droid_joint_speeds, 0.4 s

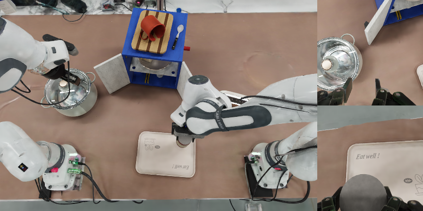R joints 46 -2 23 -143 34 130 -128, 72 -99 141, -43 5 -90, 12 99 0, 69. L joints -42 -56 5 -153 7 108 -14, 264 363 372, 16 -7 -98, -41 -91 0, 40. Camera -89 23 1036, 35 0 -94, -1 -100 0

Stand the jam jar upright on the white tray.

[0.02, 0.10, 0.00, -0.01, 0.01, 0.11, -0.03, 0.67, 0.00, 0.00, 0.00, 0.00, 0.00, 0.00, 0.00, 0.53]
